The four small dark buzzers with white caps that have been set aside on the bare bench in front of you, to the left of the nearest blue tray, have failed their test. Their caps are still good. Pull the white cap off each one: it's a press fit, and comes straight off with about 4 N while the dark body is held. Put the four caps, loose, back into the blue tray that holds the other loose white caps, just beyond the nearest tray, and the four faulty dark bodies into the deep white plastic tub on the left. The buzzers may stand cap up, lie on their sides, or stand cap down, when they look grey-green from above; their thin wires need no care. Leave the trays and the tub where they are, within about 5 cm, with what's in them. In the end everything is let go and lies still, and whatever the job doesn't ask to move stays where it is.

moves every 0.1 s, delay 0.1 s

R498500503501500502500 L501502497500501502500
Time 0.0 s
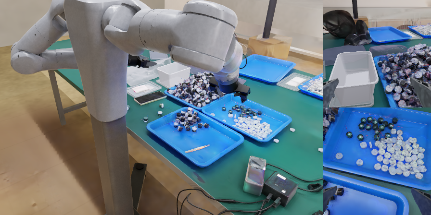C531 R570619467533582546581500442082e523534370 L493618562583527549551499414082e368589500

R496500505502499503500 L501503494501503503500
R495500509503499505500 L503503491501505504500
R495501510503499506500 L503506489501505506500
R494500512503498506500 L503506488501506507500
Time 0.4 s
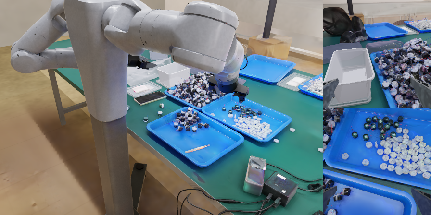C531 R568619469527583549581508443082e524535371 L494620559584532545546503411082e367589502

R494500512503498506500 L504505488501506506500
R494500512504499507500 L504504489502506506494
R493500511504499507500 L503505488502506506494
R494500511503498506494 L503505488502506506495
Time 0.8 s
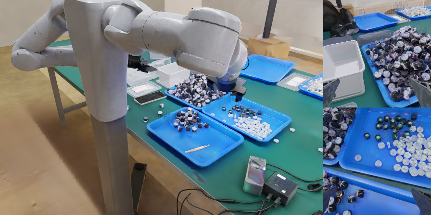C531 R566620473519583553581517444082e526537372 L495622555584538539539508408079e367588506

R494500512503498506494 L503505488501506506500
R494500512504499507495 L503504488501506506500
R493500512504499507500 L503504488502506506500
R493500511503499506500 L503505488502506506500
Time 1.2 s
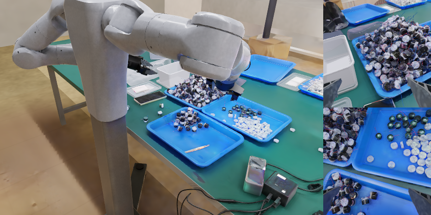C531 R563620477510582557580528447076e528539373 L496625550583546533530513406076e367587510

R493500512503498506500 L503505488501506506500
R493500512504498507500 L502504488501507506495
R494500512504499507500 L502504488502507506495
R493500511503499506495 L502504488502506507495
